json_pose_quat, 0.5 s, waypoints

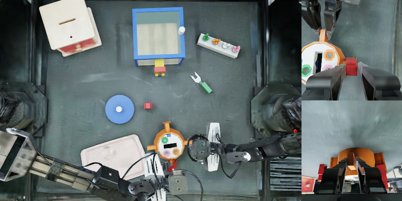R -107 -145 46, 3 65 -76, -100 6 1, 13. L -187 -72 98, 9 -59 -80, -99 -16 0, 19. Camera 0 -2 870, 5 0 -100, 1 -100 0
{"right": {"position": [-0.107, -0.145, 0.046], "rotation": [0.246, -0.642, 0.684, 0.241], "gripper": 0.013}, "left": {"position": [-0.187, -0.072, 0.098], "rotation": [0.204, 0.725, -0.614, 0.237], "gripper": 0.019}}

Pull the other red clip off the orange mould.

{"right": {"position": [-0.094, -0.144, 0.045], "rotation": [0.254, -0.631, 0.694, 0.235], "gripper": 0.000}, "left": {"position": [-0.158, -0.077, 0.112], "rotation": [0.218, 0.680, -0.664, 0.221], "gripper": 0.000}}
